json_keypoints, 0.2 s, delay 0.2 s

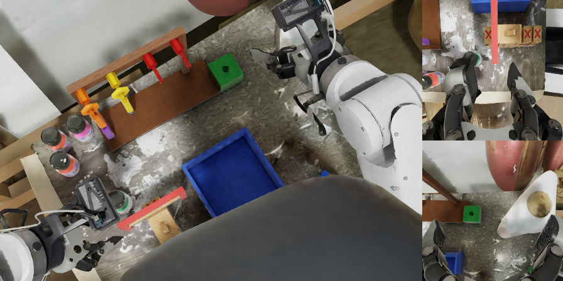R 461 -236 223, 82 14 -55, 15 -99 -2, 121. L 281 143 178, 7 -61 -79, -99 -13 2, 36. Camera 181 7 1022, 19 -8 -98, -38 -92 0
{"right": {"points": [362.1, -252.9, 288.9, 450.4, -166.9, 224.5, 471.3, -305.9, 221.0]}, "left": {"points": [272.4, 216.7, 273.0, 253.1, 139.5, 178.9, 308.7, 147.0, 178.1]}}

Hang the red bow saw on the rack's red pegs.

{"left": {"points": [270.3, 193.1, 234.7, 253.6, 115.4, 140.6, 308.7, 123.2, 140.9]}}
